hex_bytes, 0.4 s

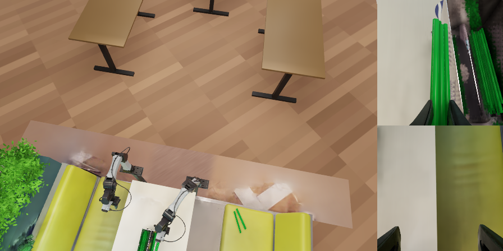R -579 1852 165, -11 82 -56, -98 0 19, 68. L -214 1941 -46, -27 70 -66, -96 -12 27, 15. Camera 2421, 0 91 41, 100 0 0

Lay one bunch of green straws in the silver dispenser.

8008008008008008004E1885B5B9C78987DC8F7DCA
